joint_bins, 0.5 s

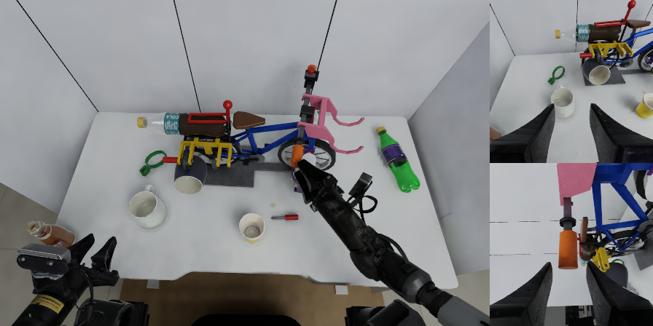R joints 33 66 -23 -2 -38 91, 294 -120 299, 83 55 -1, -1 0 -100, 39. L joints -8 9 -34 1 57 -1, 128 292 292, 86 -11 -49, -12 -99 1, 40. Camera 1 -6 850, 49 2 -87, 3 -100 -1

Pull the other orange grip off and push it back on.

129 144 118 130 122 126 101 128 128 128 128 128 128 101
